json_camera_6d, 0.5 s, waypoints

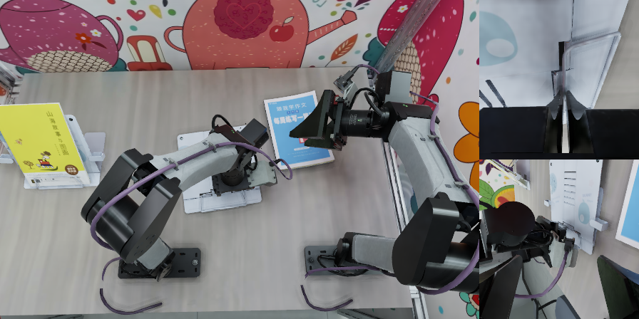R 147 -53 698, -83 -10 54, 52 18 83, 86. L -51 83 809, 2 44 90, 15 88 -44, 3. Camera 810, -1 -35 -94
{"right": {"position": [0.147, -0.053, 0.698], "rotation": [0.184, -0.978, 0.099, 0.523, 0.182, 0.833], "gripper": 0.086}, "left": {"position": [-0.051, 0.083, 0.809], "rotation": [0.988, -0.147, 0.049, 0.154, 0.885, -0.440], "gripper": 0.003}}

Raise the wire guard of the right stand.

{"right": {"position": [0.147, -0.054, 0.699], "rotation": [0.179, -0.978, 0.109, 0.521, 0.188, 0.833], "gripper": 0.087}, "left": {"position": [-0.052, 0.083, 0.795], "rotation": [0.988, -0.141, 0.059, 0.150, 0.970, -0.193], "gripper": 0.000}}
